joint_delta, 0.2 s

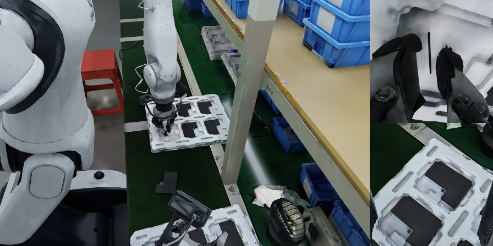R joints -147 -26 122 -98 -52 -39 -22, 317 -389 174, 67 64 -38, 69 -72 0, 81. L joints -16 -96 65 -96 154 -9 19, 290 85 17, 0 -1 -100, 94 35 0, 10. Camera 218 -654 726, 14 73 -67, 98 -19 0

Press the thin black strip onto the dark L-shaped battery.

R500500500500500500500499 L508497501507501499499499
